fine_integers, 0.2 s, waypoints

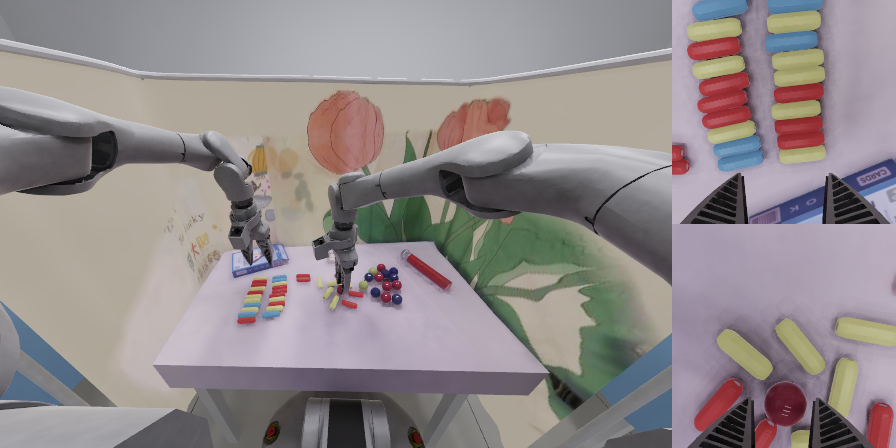R 410 15 42, 0 -1 -100, 93 36 0, 43. L 453 306 104, 15 1 -99, -2 100 0, 60. Base. Camera -122 25 579, 88 2 -48, 3 -100 1
40990,1483,4181,17674,25898,-61,4311,45345,30623,10404,-293,29910,63,5955,0,0,0

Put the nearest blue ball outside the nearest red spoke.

40236,-1645,7202,17944,25704,99,4307,45362,30554,10411,-340,29865,-54,5966,-1,5,-3
